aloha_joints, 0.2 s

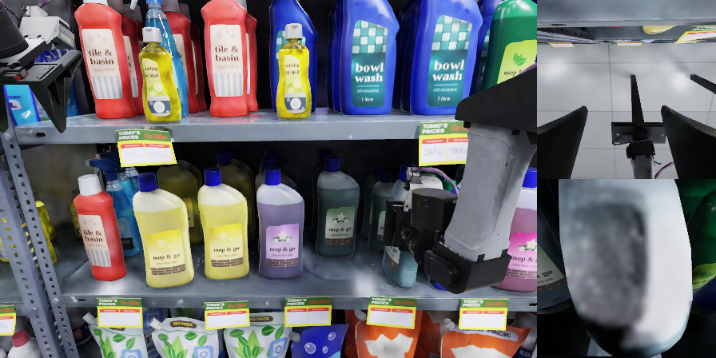R joints 17 123 33 81 27 4, 447 -273 -257, 98 -18 -12, -18 -98 0, 58. L joints 12 85 111 -88 5 11, 270 378 25, 48 2 -88, 0 -100 -2, 87. Camera -143 5 76, 94 5 -33, 4 -100 -2
[0.207, 1.481, 1.944, -1.539, 0.081, 0.189, 1.00, 0.294, 2.139, 0.579, 1.421, 0.476, 0.063, 0.67]

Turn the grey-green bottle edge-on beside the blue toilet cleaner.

[0.207, 1.481, 1.944, -1.539, 0.081, 0.189, 1.00, 0.300, 2.134, 0.583, 1.403, 0.491, 0.060, 0.88]
